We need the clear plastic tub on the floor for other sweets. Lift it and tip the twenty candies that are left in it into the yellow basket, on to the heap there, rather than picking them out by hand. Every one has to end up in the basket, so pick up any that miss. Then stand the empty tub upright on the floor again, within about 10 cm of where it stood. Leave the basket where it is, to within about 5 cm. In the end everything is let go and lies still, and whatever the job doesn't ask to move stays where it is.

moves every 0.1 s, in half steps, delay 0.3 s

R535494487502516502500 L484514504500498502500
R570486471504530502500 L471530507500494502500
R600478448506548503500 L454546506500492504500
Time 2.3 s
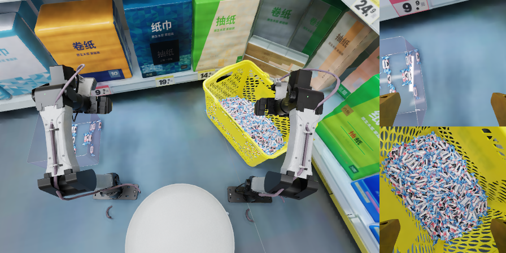C561 R585662358499589546600502499094 L408661359500588547600501499094

R608468433510554503500 L444550501501492506500
R607456418516558500500 L441552494501494506500
R600450410520560498500 L441554492503494506500
R585446404522558496500 L447554487503496506500
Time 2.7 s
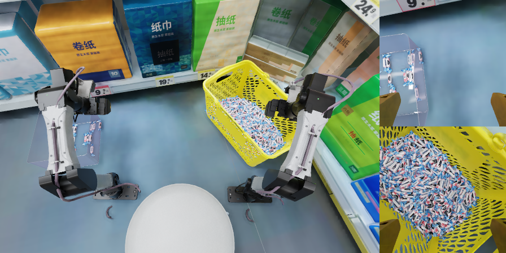C561 R604662349511589544595504469094 L400671361496589545600502506094

R577444398522558496500 L453552486503498506500
R562444394520558494500 L460544486502500504500
R552444391519558490500 L466538485502500504500
R536446392519556488500 L475530486
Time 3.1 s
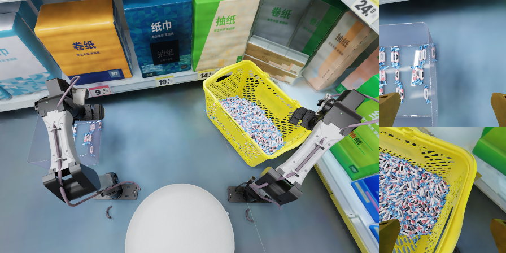C561 R619658333525587542580506440094 L391680359490589544599505512094

R526448395517554488500 L479524488504502504500
R514452412515544489500 L487510493504502502500
R507456429513538487500 L496500496504504502500
R499464464509520489500 L500494500506504501500
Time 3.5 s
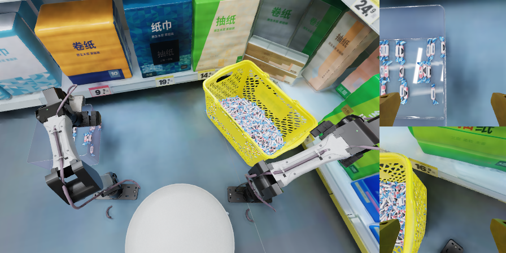C561 R628653312541585534553509415094 L385688357488590543599506515094

R493470489507508489500 L502494502506504501500
R492474503507500489500 L502492502506504499500
R494476503507500491500 L500492502506504499500
R494476505505500491500 L500492502504504500500
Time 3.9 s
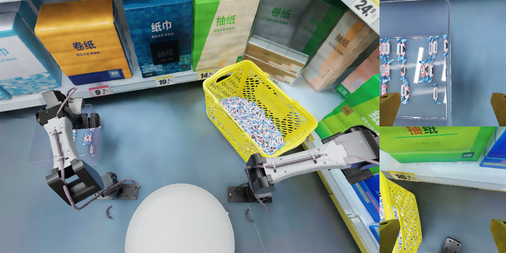C561 R629651303548583529538510408094 L385689356487590542599507515094

R496478504505500491500 L500492502504504502500
R496478504505500491500 L500492502504504502500
R496478504505500491500 L500492502504504502500
R496478504505500491500 L500492502504504502500
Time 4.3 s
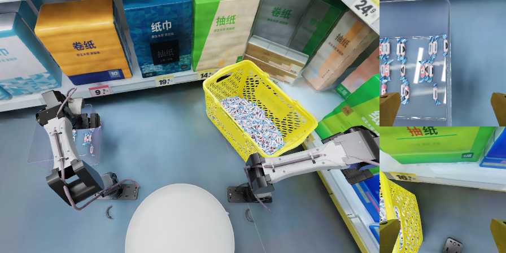C561 R629651303548583530538511408094 L385689356487590543599507515094

R496478504503500492500 L500492502504504502500
R496478504503500492500 L500492502504504502500
R496478504505500491500 L500492502
R496478502505500491500 L500492502
R496478502503500492500 L500496502
R496478504503500492500 L500496502
R496478504503500492500
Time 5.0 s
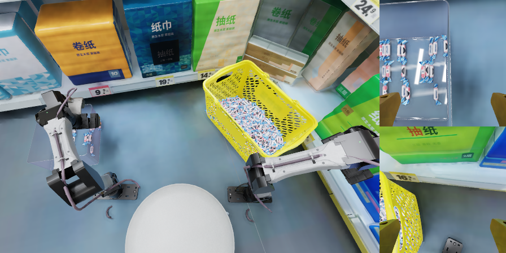C561 R629651303548583530538511408094 L385688356488589544599507513094

R496478502503500492500 L500528502502500498461
R496478502503500492500 L502556502502500498461
R496478502503500492500 L506580495498498496470
R496478502503500492500 L507582493496498496487
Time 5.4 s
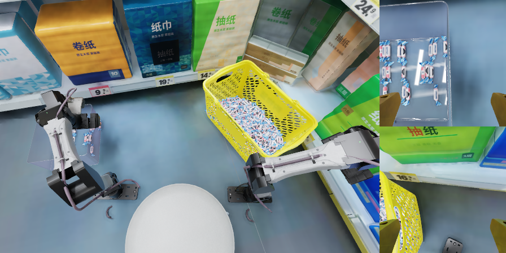C561 R629651303548583530538511408094 L384688357487588546599508513073

R496478502503500492500 L507570493498498498488
R496478502503500492500 L507560493498498498494
R496482502503500494500 L508548495498498498493
R496488502504500496500 L506540497
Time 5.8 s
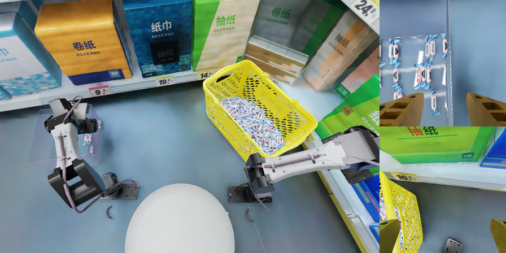C561 R629650303548582530538511408094 L385701357487588545599507513040

R498492502 L506526497498498498465
R498496502 L506516497498498498467
R500496502 L502510498498498498490
R500496502 L500508498
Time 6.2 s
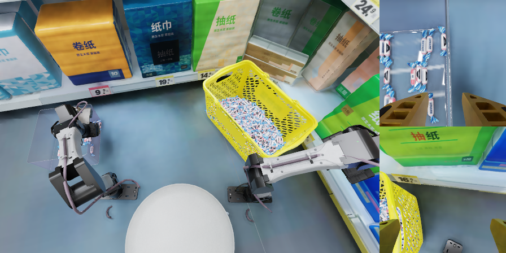C561 R629649303550581531539511408094 L385708356488588546599507513010

R500496502 L502508498
L502508498
L502508498
L502508498
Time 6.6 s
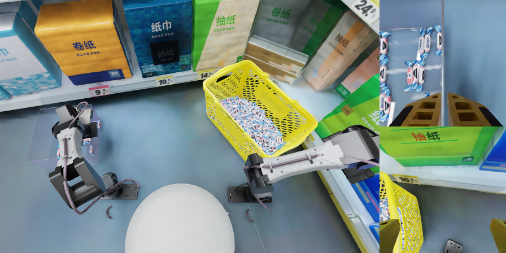C561 R629648303551580531539511408094 L385708357488588546599506513003

L502508498
L500508498
L498508496
L498508496
L500508498
L500508498
L498508496
L498508496
L500508498
L500508498
L498508496
L471442517512496519498
L445376539526496538498
L477340534529496525498
L507306529533496513498
L569282510544498496498
L621270488553500483498
L672260474559516468498
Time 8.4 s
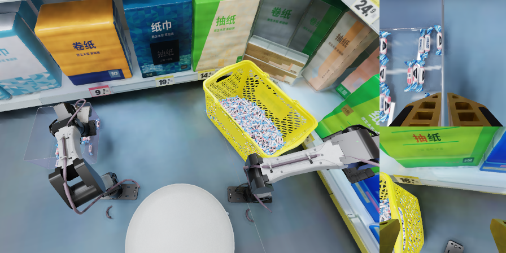C561 R629648303551580531539511408094 L387699357489588546599505514003

L698256465564526456498
L700246471568542449498
L698242473567552443498
L691234476567560441498
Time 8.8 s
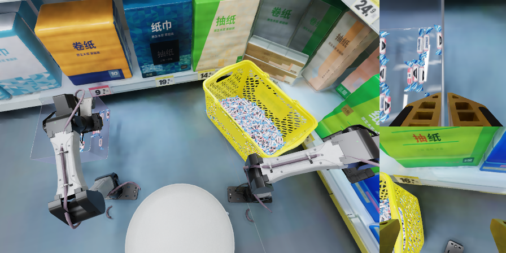C561 R629648303551580531539511408094 L413672351508580559599485506003

L682232473567566443498
L672232472565566444498
L663234464563568446498
L657240459563566446498
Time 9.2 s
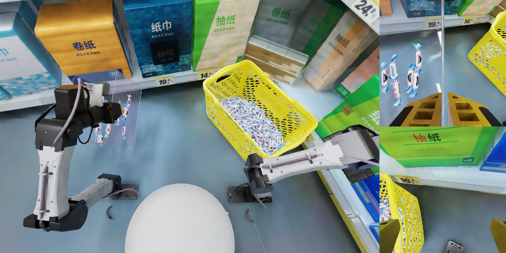C561 R629648303551580531539511408094 L447637349550552569586461467003

L652246453563566446498
L652270449559564446498
L652292449555564447498
L654332455547560447498
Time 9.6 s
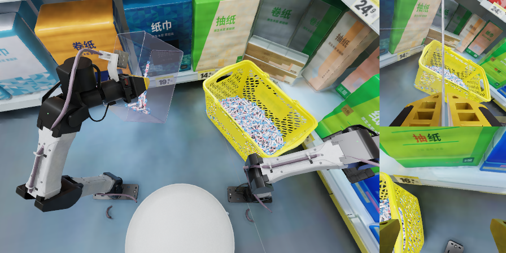C561 R629648303551580531539511408094 L482600351585514550551453428003

L655364461541558448498
L645398464525552445498
L635416467513546443498
L610430492472538420498
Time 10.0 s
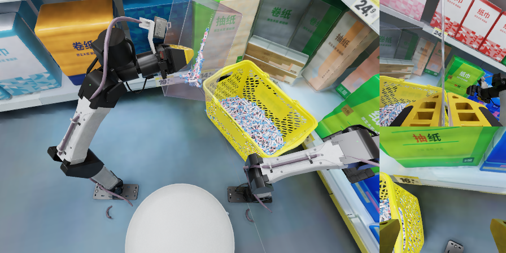C561 R629648303551580531539511408094 L517584354597486522514456411003

L586432518438530397498
L525448528414532382498
L480470540401534371498
L452488521417536383498
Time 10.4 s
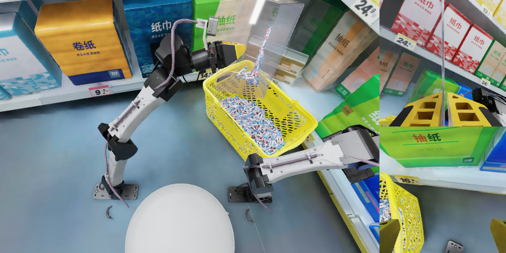C561 R629648303551580531539511408094 L545586358590458505481448417003

L442498500434536398498
L451490487459524432498
L464480481478516460498
L449436471506504475498
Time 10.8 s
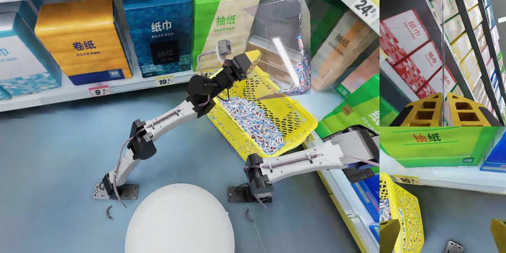C561 R629648303551580531539511408094 L552596361559421517437442448003

L428400461528496479498
L418360437568474500498
L408326418604454518498
L387308410630440540498
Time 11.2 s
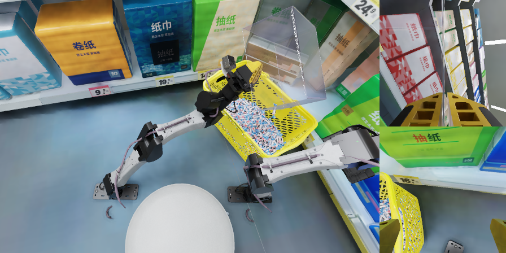C561 R629648303551580531539511408094 L555602360556420520432441457003

L354284399645434546498
L302286406625442550498
L263286412607448546498
L222284410581448528498
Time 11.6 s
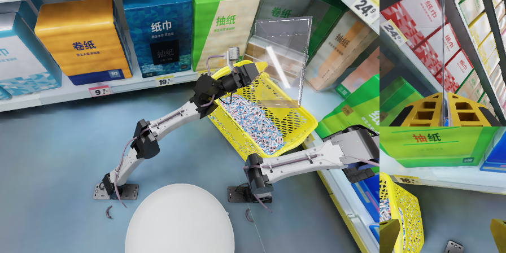C561 R629648303551580531539511408094 L562607364589454507472434430003

L213296419566446514498
L217342420553444509498
L226402426536442515498
L247476440522442522498
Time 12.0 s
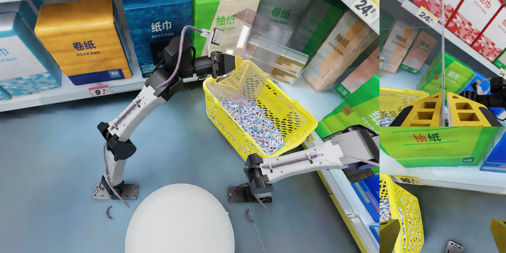C561 R629648303551580531539511408094 L531597361598493518512447416003

L269530458513442529498
L290578472506442538498
L303604479500442542498
L309624482499442548498
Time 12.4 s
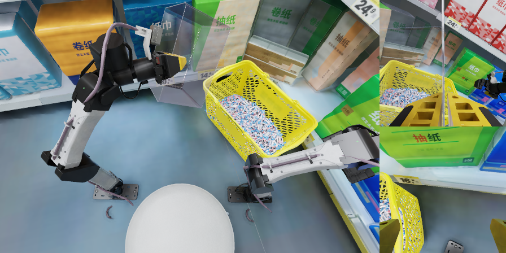C561 R629648303551580531539511408094 L485603352586518548550450429003

L311632482497444553498
L310644484494446561498
L308654490490448569498
L301658501483456576498
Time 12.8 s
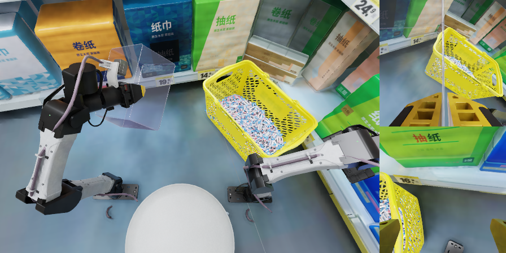C561 R629648303551580531539511408094 L457631350561548563579455459003

L292660510476462583498
L286650514471472579498
L284640514469480577498
L307622516476488561498
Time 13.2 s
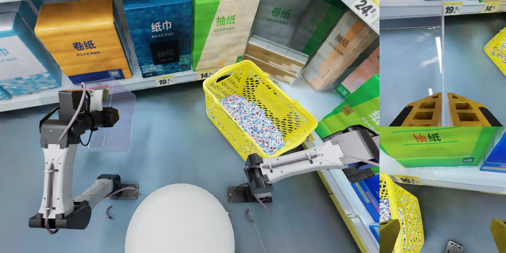C561 R629648303551580531539511408094 L424665349520576561597477496003

L332612512480492546498
L382594509491496533498
L421580512500498526498
L470564503499502512498
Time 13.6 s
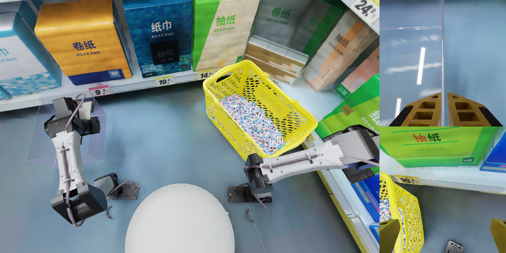C561 R629648303551580531539511408094 L393692352492588547599501514003

L497556494496504502498
L500526496
L502516496
L500516496
